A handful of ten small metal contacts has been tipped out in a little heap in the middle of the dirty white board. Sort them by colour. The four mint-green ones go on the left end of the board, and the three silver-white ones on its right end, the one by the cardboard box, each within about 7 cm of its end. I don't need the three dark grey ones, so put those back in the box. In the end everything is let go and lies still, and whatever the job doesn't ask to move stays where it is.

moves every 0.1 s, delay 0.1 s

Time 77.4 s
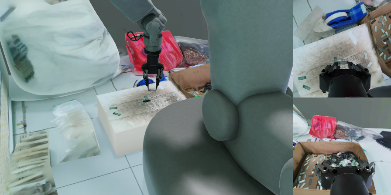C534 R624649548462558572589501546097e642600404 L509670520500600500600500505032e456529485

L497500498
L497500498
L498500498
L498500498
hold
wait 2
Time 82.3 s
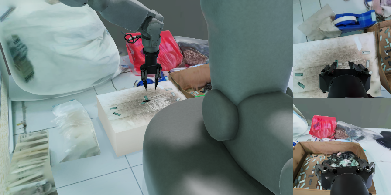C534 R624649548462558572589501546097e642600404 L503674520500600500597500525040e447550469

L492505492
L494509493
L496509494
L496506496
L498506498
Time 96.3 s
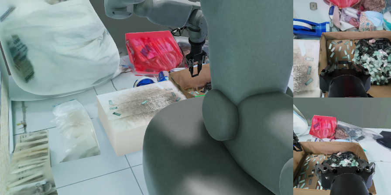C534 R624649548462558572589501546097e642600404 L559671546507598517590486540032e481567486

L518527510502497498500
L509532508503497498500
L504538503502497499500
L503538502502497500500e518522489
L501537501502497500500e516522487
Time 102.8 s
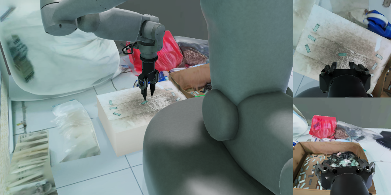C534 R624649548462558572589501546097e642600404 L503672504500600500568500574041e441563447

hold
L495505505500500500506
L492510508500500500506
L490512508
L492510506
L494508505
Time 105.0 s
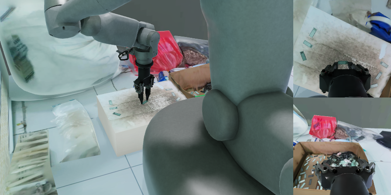C534 R624649548462558572589501546097e642600404 L499680508500600500568500574032e442565447

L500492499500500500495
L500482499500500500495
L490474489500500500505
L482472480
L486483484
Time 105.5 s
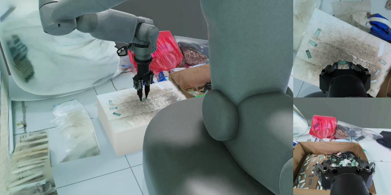C534 R624649548462558572589501546097e642600404 L494672503500600500568500574032e440562445

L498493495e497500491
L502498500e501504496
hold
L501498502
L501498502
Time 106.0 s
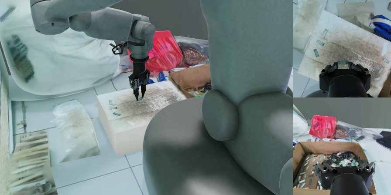C534 R624649548462558572589501546097e642600404 L494671501500600500568500574032e437559440

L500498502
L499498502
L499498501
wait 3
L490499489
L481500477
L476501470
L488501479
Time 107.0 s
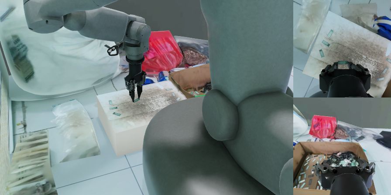C534 R624649548462558572589501546097e642600404 L488670495500600500567500574032e434556434

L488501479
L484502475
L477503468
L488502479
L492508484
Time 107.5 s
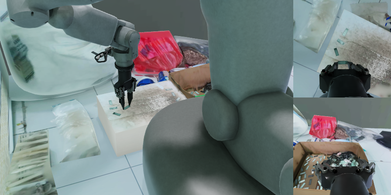C534 R624649548462558572589501546097e642600404 L480671484500600500567500574032e430549425

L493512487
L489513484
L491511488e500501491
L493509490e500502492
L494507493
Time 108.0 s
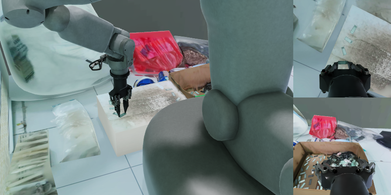C534 R624649548462558572589501546097e642600404 L476676478500600500568500573032e429548421

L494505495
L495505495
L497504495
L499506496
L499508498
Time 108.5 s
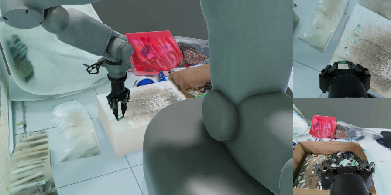C534 R624649548462558572589501546097e642600404 L474678477500600500568500574032e429548420

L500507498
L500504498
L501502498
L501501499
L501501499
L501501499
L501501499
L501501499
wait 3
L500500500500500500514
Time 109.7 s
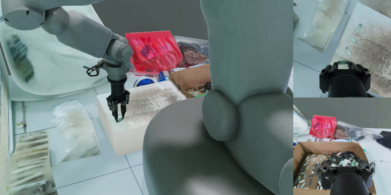C534 R624649548462558572589501546097e642600404 L474679477500600500568500574032e429548420

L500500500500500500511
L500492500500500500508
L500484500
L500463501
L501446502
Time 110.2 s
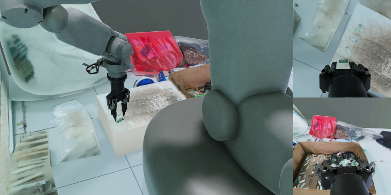C534 R624649548462558572589501546097e642600404 L474673475500600499567501574042e429545419

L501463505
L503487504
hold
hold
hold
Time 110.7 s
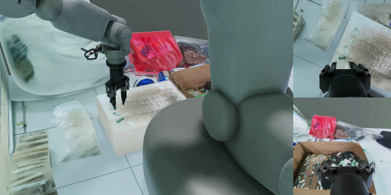C534 R624649548462558572589501546097e642600404 L475663477500600500568500573042e427540416

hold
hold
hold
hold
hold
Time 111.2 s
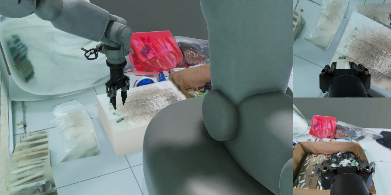C534 R624649548462558572589501546097e642600404 L475663477500600500568500573042e427540416

hold
hold
hold
hold
hold
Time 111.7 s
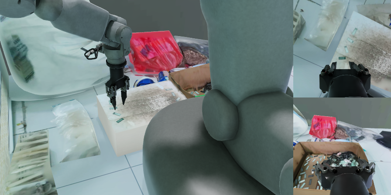C534 R624649548462558572589501546097e642600404 L475663477500600500568500574042e427540416

done
